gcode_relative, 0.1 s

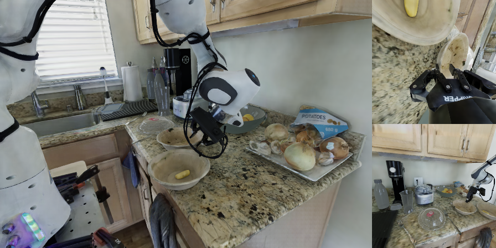R 533 83 60, -18 60 -78, -21 75 63, 40. Camera 118 -486 410, 51 78 -37, 83 -56 -5

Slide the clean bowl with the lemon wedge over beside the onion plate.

G91 G1 X-4.0 Y-3.1 Z8.4 A-1.0 B0.7 C-2.1 S42.8
